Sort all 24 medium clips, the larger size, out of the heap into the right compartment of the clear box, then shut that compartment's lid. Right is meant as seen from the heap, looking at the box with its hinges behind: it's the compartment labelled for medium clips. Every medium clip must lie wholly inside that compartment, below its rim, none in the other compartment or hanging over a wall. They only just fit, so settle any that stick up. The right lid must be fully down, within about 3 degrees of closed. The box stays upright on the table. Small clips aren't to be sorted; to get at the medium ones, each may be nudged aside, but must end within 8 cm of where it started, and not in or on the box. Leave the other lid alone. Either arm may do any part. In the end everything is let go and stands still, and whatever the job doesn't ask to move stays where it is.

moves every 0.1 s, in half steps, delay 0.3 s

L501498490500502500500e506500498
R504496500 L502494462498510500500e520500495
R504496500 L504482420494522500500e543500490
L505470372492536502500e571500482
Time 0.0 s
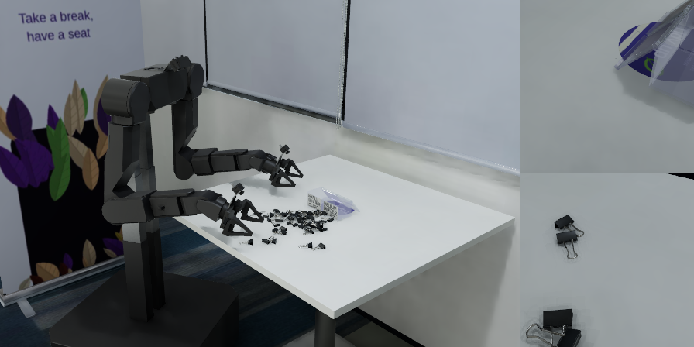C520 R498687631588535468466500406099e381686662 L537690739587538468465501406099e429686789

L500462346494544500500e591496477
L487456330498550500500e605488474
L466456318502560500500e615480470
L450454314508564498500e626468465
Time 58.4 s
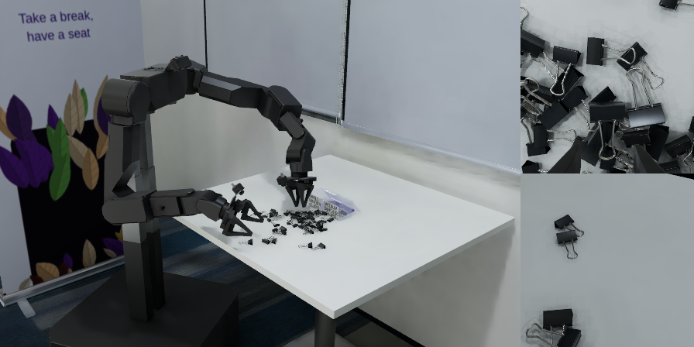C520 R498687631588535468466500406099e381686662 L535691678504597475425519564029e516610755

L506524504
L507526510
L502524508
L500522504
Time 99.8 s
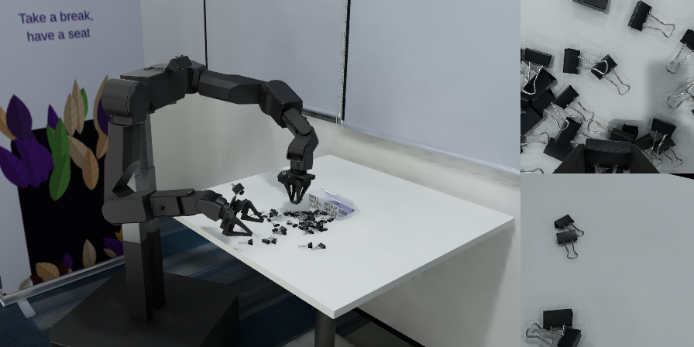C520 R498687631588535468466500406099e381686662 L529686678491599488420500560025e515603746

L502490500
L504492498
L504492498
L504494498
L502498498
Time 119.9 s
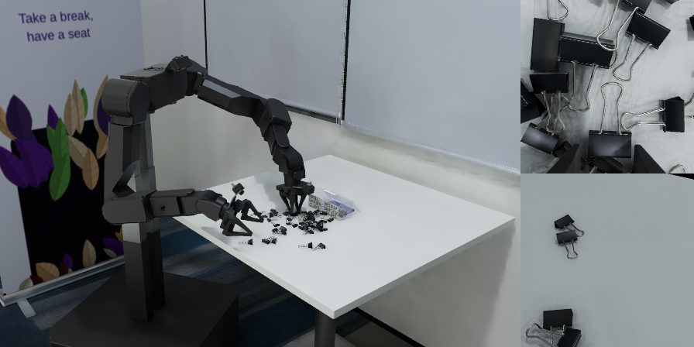C520 R498687631588535468466500406099e381686662 L530700688507599488418499443029e514625764

L496514498
L494514498
L494514500
L494514500502500502490
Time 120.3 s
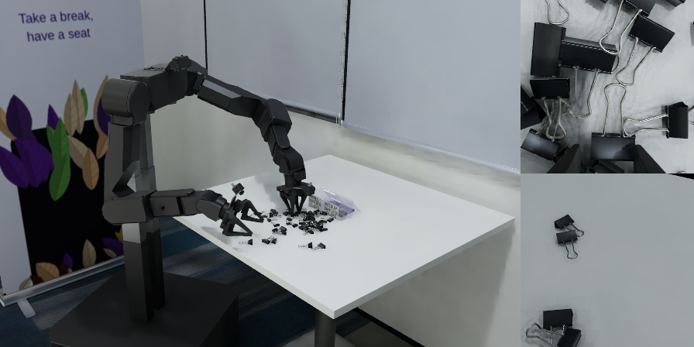C520 R498687631588535468466500406099e381686662 L530700687508599488418499443029e514625764

L494514500502500502490
L496514504502498500495
L496514506
L494514504
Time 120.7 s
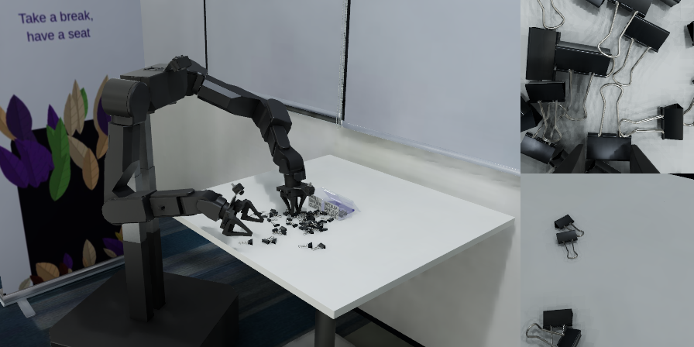C520 R498687631588535468466500406099e381686662 L530700686508599487417499444023e514625764

L494514504
L494514506
L494514504
L494514504
L494514504
L494514504502500502509
L494514506502500502509
L492502506502498502506
L488490507
L485464513
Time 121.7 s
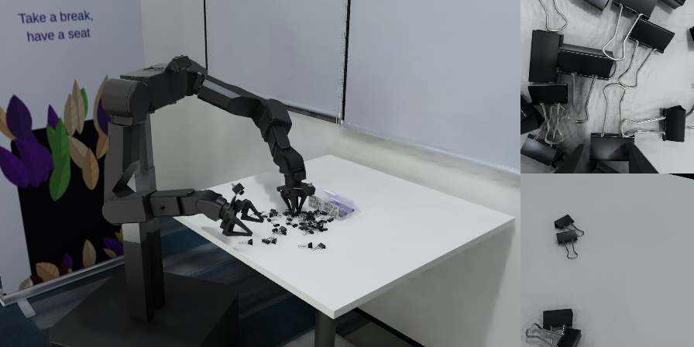C520 R498687631588535468466500406099e381686662 L531700686508599487418500443028e514625763

L483436517
L495446512
L504464498496502496500
L500486492
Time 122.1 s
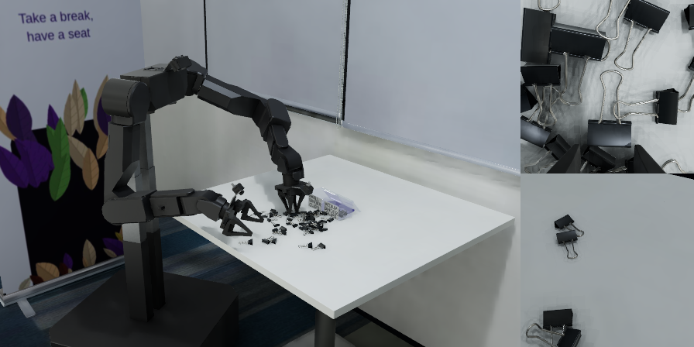C520 R498687631588535468466500406099e381686662 L527697689506599491418500443029e515624765

L498488492
L500488494
L500488494
L500490496
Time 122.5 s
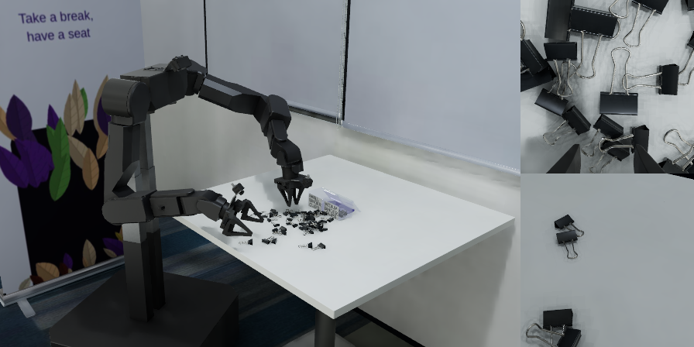C520 R498687631588535468466500406099e381686662 L528694690508599490418500443029e515622768

L502492496
L502494496
L502496498
hold
hold
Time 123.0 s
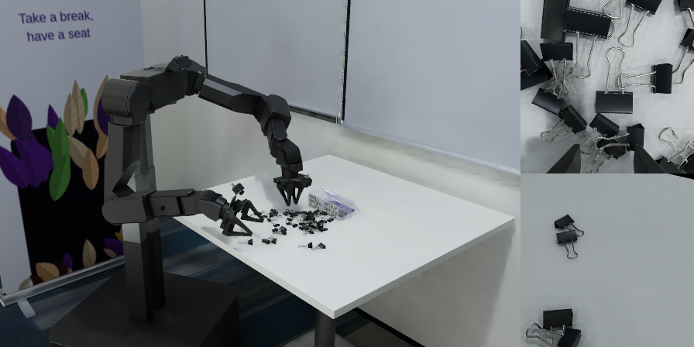C520 R498687631588535468466500406099e381686662 L528693690508599489418500443029e515621767

hold
L503504486502508494509
L503512474505514488509
L503524478505510490505
L502534492504504496500
L508538508
L505536512
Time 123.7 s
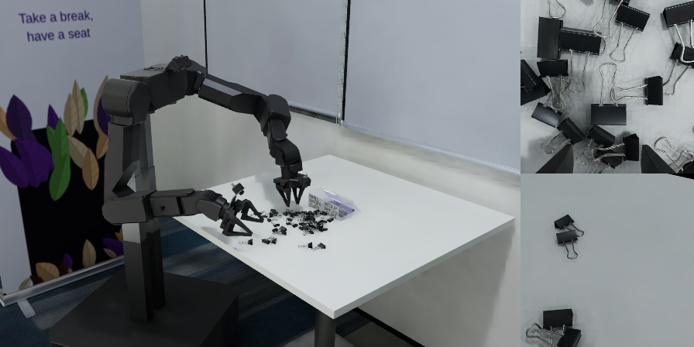C520 R498687631588535468466500406099e381686662 L527693685511599489414504449038e515621764

L499530514
L497522510
L499518510
L498518508
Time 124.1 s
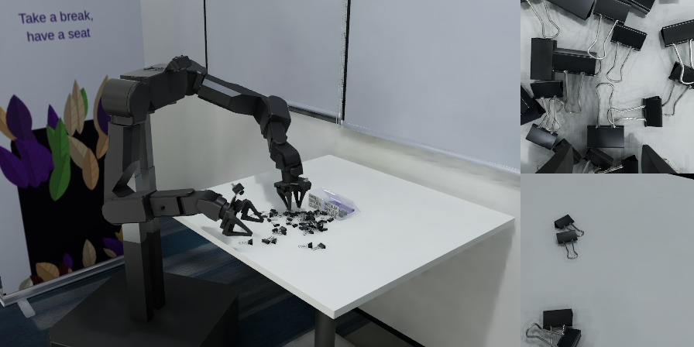C520 R498687631588535468466500406099e381686662 L529695685513599489415505448038e515622762

L499518510
L496516506
L496510504
hold
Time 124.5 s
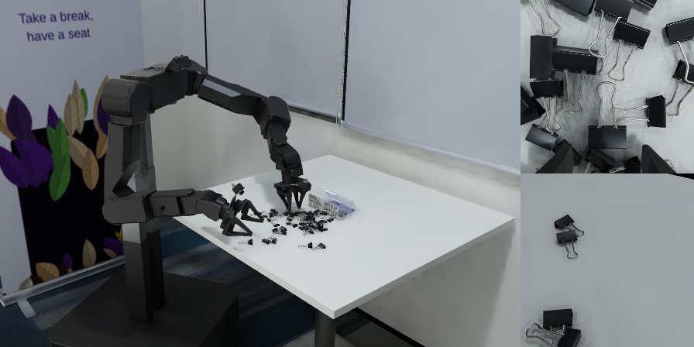C520 R498687631588535468466500406099e381686662 L529697686513599490415506448038e515622762

L502506498
L502512498
L502514498
L498514498
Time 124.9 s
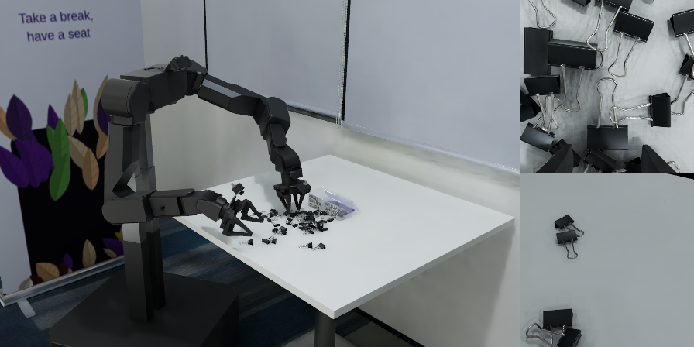C520 R498687631588535468466500406099e381686662 L529698686513599490415506448038e515623762

L500512498
L500510498
L500510498
L498506498
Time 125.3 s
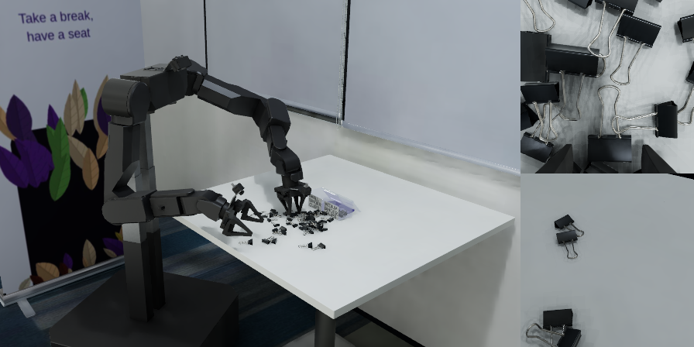C520 R498687631588535468466500406099e381686662 L530700686513599490415506448038e514624762

L496502498
L498500498500500500481
L498500498500500500481
L498500498500500502491
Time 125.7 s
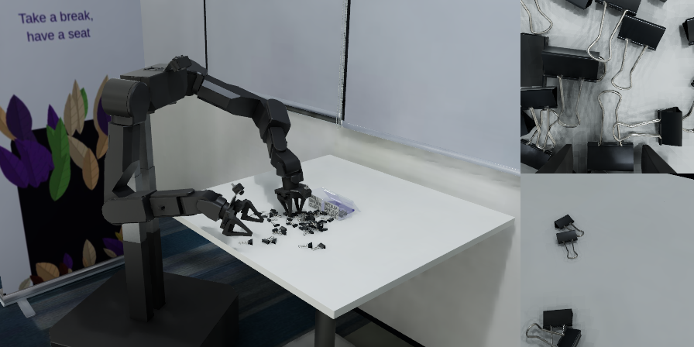C520 R498687631588535468466500406099e381686662 L530702686513599490415506448038e514624761

hold
hold
hold
L498488500500500500506
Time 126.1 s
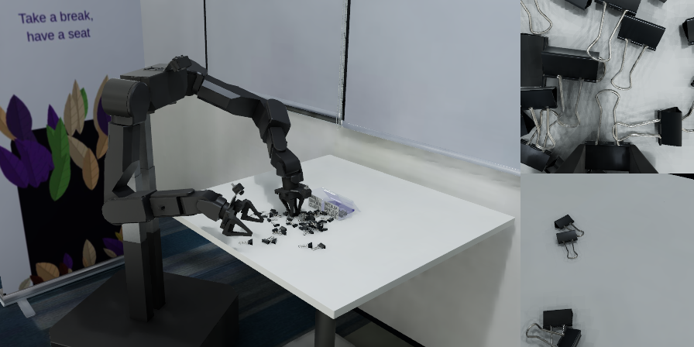C520 R498687631588535468466500406099e381686662 L530702686513599491415506448023e514624761

L498478502
L496450504
L498426504
L508406502
L510404501
L506438498
L504470496
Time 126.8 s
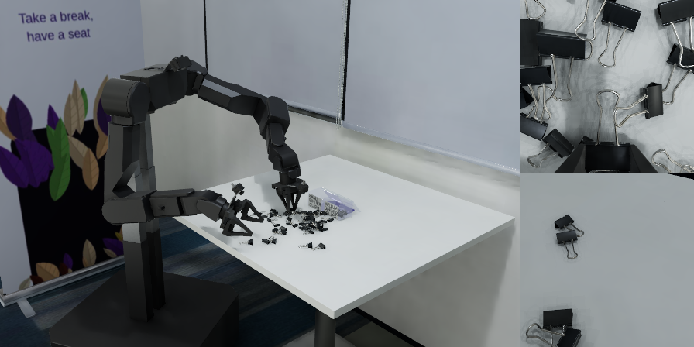C520 R498687631588535468466500406099e381686662 L528693687512599493415507449024e515620762

L504488502
L502490502
L504490502
L504490502
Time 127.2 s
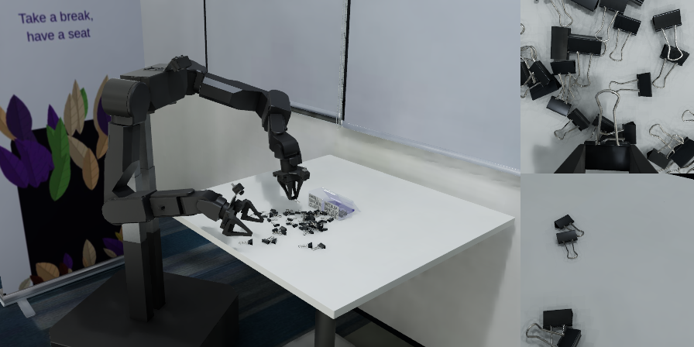C520 R498687631588535468466500406099e381686662 L528686686513599492414507449024e517616764

L504492502
L502494502
L500496500
L502496500
hold
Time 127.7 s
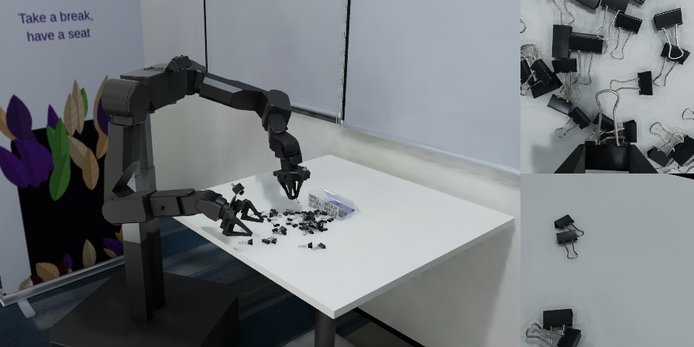C520 R498687631588535468466500406099e381686662 L528685686513599491415506448024e517616764

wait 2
L530494506508498496500
L561488511518494491500
L571490510519490489500
L567496508519492489500
L565502510523494489500e497458444
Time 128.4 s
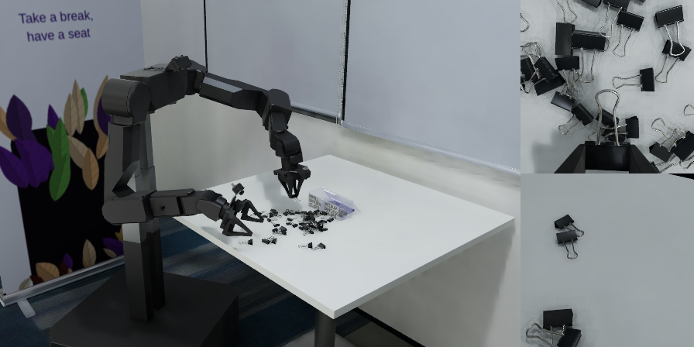C520 R498687631588535468466500406099e381686662 L531684688513599494415508448024e517614764

L565500512521494489500e497456446
L569490512521494485500
L561496513519494489500
L551502513518494491500
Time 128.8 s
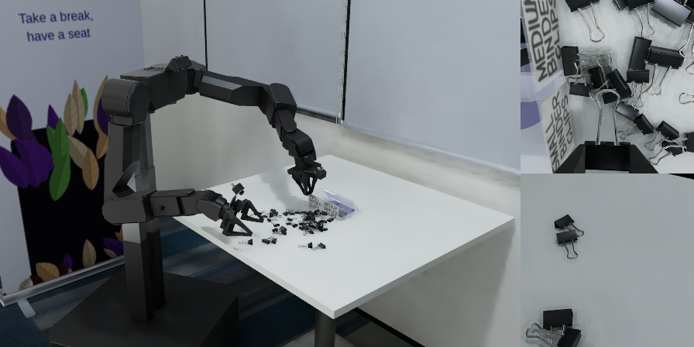C520 R498687631588535468466500406099e381686662 L545682690519598509419521446024e517607756

L545498510513494489500
L530498506510498491500e492476466
L522504505508500494500e492478466
L524504507510502491500
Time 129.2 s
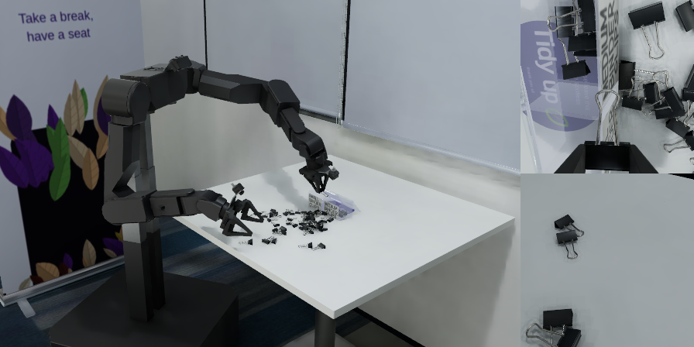C520 R498687631588535468466500406099e381686662 L554681692523595519422530445024e516603749

L522510507508498494500
L519514509508498496500
L514514505508500498500
L514516505506500496500
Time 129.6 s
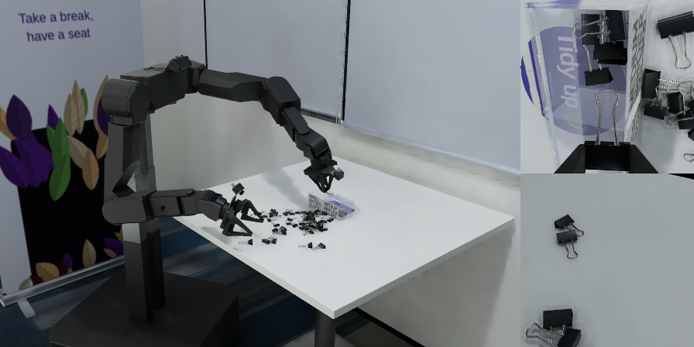C520 R498687631588535468466500406099e381686662 L558681693525594522424533445024e515600745

L512518505506500496500
L504520508506500498500e493502478
L500518504506500500500e493500480
L500510502508504498500
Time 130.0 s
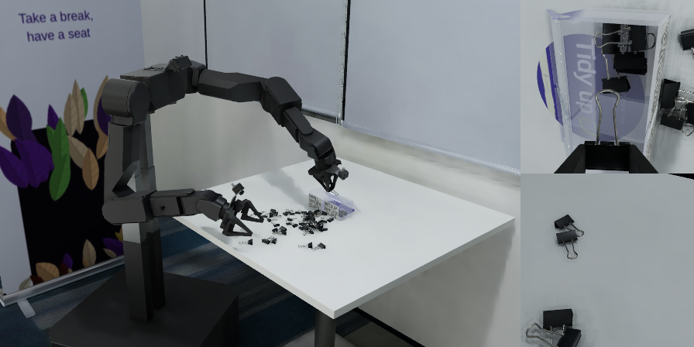C520 R498687631588535468466500406099e381686662 L561681693527593524425535445024e514601743

L504502498
hold
hold
hold
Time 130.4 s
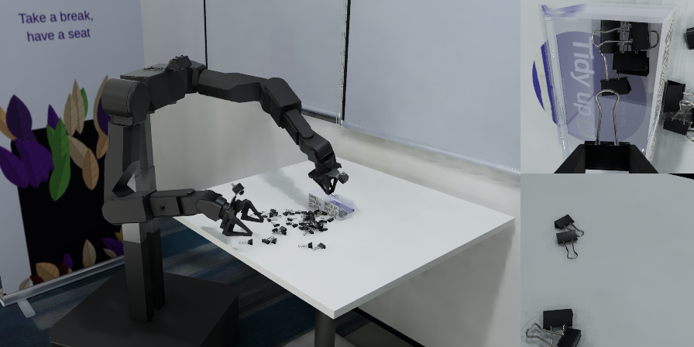C520 R498687631588535468466500406099e381686662 L561683694526593525424536445024e514601742

hold
hold
hold
hold
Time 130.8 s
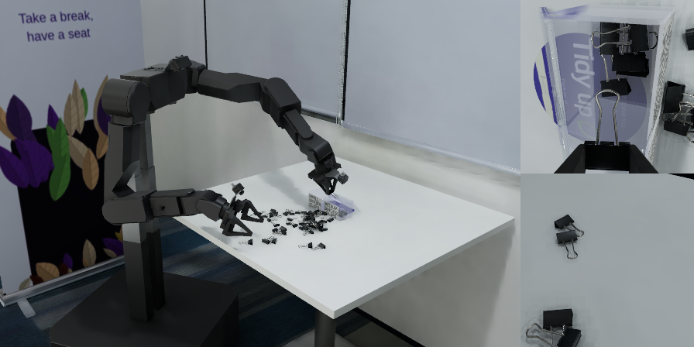C520 R498687631588535468466500406099e381686662 L561683694527593526424537446024e514601741

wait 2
L512502497496490494500
L522504495489482489500
L522510493487480487500
L516518493487480491500
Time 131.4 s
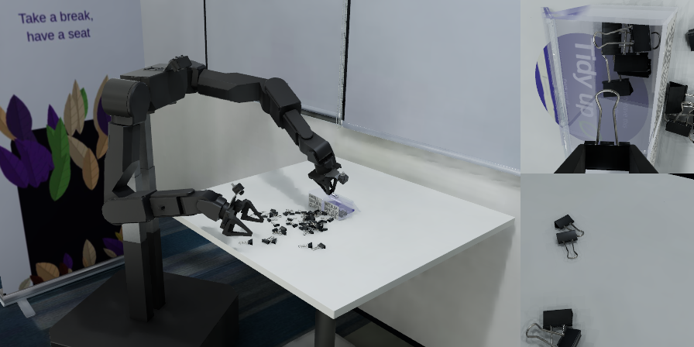C520 R498687631588535468466500406099e381686662 L562683694528592526425538445024e514601741

L515516489487480491500
L517512487487480489500
L510508491492488494500
L500508496496496500500
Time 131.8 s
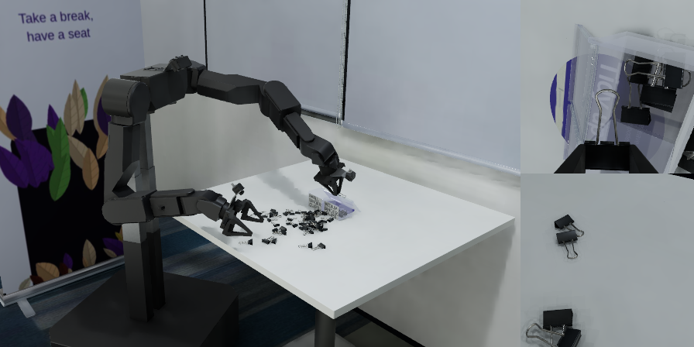C520 R498687631588535468466500406099e381686662 L567684694534591524438541433024e513604739

L496504498
L496504498
L496504498
L496504498
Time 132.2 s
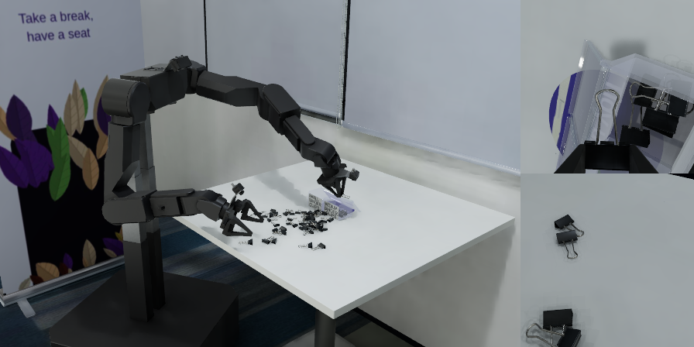C520 R498687631588535468466500406099e381686662 L570685692537590523445542428024e512606737

L498514500
L500520502
L502524506
L504522502
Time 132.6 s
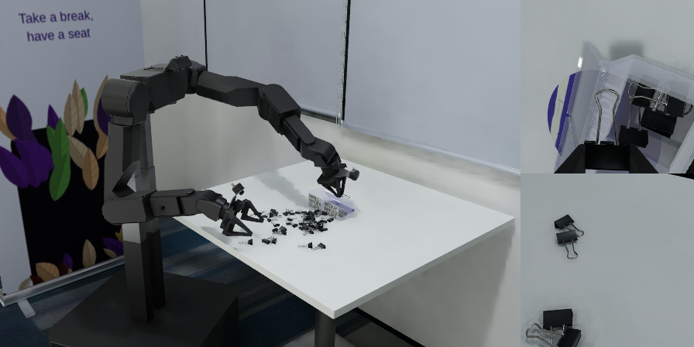C520 R498687631588535468466500406099e381686662 L570685692537590522445541427024e512606737

L504518500
L504520500
L504516502
L502512502
